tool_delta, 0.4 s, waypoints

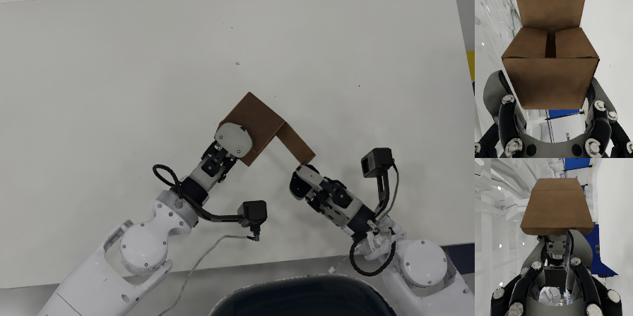R 107 1105 232, -78 -9 63, -15 99 -5, 23. L 2 1094 292, 62 13 78, -15 99 -5, 90. Camera 1297, 0 97 23, 100 0 0

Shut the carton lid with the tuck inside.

R498500487500500500499 L500500500500500500459
